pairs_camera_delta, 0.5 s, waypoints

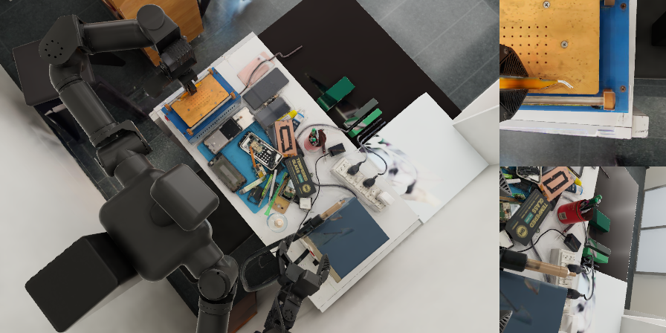R 180 221 930, 42 -60 68, 84 54 -5, 103. L -216 -275 1130, -3 14 99, -66 -74 9, 11. Camera 1224, 0 -13 -99

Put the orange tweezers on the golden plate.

L: position x=-1 y=+3 z=+10 rotation rx=-0.4 ry=+0.0 rz=-0.1 grip=-11
